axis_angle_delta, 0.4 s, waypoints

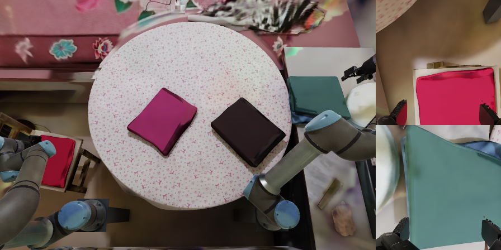R 648 -858 255, 0 18 -98, 0 98 18, 88. L 315 744 68, 16 -6 -99, -95 27 -17, 88. Camera -2 0 1355, 34 -2 -94, 0 -100 2

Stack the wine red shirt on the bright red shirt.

right position: -2.7 4.0 8.1; rotation: 0.03 -0.97 -0.23 0.2
left position: 3.3 -12.2 5.3; rotation: 0.06 0.00 -1.00 4.9
